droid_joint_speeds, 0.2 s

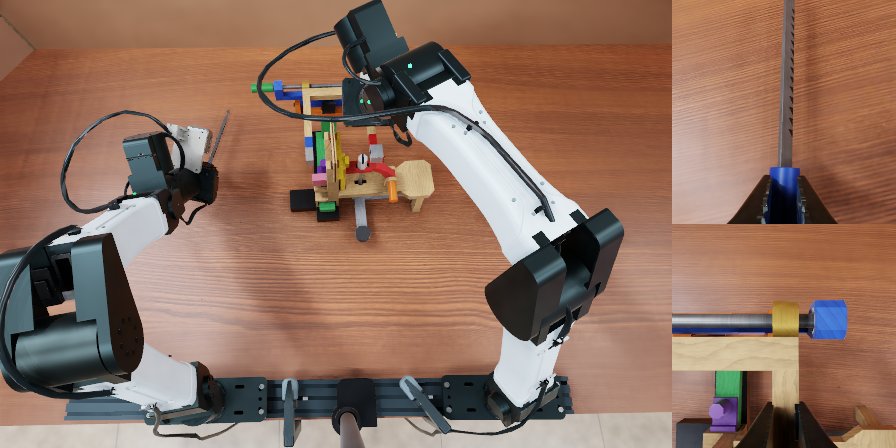R joints 30 118 114 -59 10 24, 454 -29 204, 48 6 -87, 6 -100 -4, 12. L joints 9 102 48 4 13 19, 420 281 50, 65 -12 -75, -22 -97 -4, 13. Camera 62 30 787, 31 0 -95, -1 -100 0

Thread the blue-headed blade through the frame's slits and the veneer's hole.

[0.00, 0.00, 0.00, 0.00, 0.00, 0.00, 1.00, 0.07, -0.27, -0.09, -0.07, 0.30, 0.65, 0.99]
